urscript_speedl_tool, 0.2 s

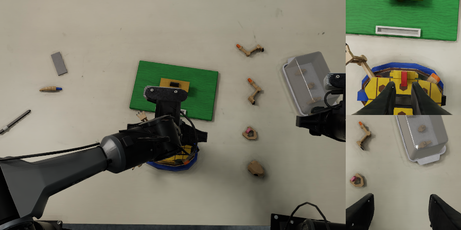R 304 669 221, 2 92 40, 100 1 -6, 59. L -17 748 223, 5 94 34, 99 -1 -12, 17. Camera 865, -1 94 33, 100 1 0

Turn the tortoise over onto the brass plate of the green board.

speedl(in_tool([0.000, 0.000, 0.000, 0.00, 0.00, 0.00]), a=5) # right
rq_move(102) # right
speedl(in_tool([-0.006, -0.014, 0.004, 0.02, -0.06, 0.24]), a=5) # left
rq_move(208) # left
